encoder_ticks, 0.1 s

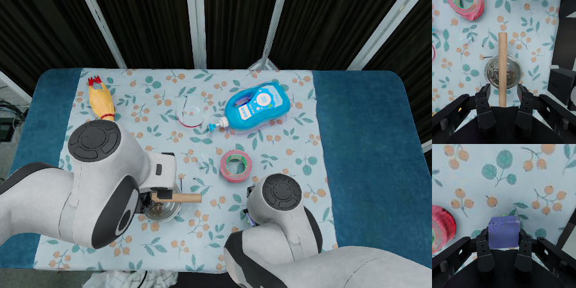R joints 6 0 14 -163 0 164 47, 339 -129 58, 0 0 -100, -95 -30 0, 46. L joints -8 -19 -7 -156 -3 136 32, 372 152 192, 0 0 -100, -100 -2 0, 51. Camera 241 -16 844, 37 1 -93, 4 -100 0
2116,2052,2202,190,2051,3910,2579,46,1959,1827,1969,275,2010,3600,2407,51

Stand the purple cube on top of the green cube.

2108,2045,2210,179,2048,3912,2587,6,1959,1827,1969,275,2010,3600,2407,51
